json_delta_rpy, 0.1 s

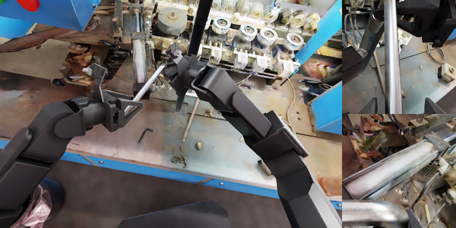R 577 0 341, 71 53 -46, 68 -70 24, 14. L 471 101 349, 36 -84 -40, -73 -52 45, 41. Camera 230 88 766, 42 -16 -89, -18 -98 9

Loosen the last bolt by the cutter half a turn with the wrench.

{"right": {"grip": 0.00}, "left": {"position": {"x": 0.0, "y": 0.7, "z": -0.9}, "rotation": {"roll": -1.6, "pitch": 1.2, "yaw": -0.4}, "grip": 0.42}}
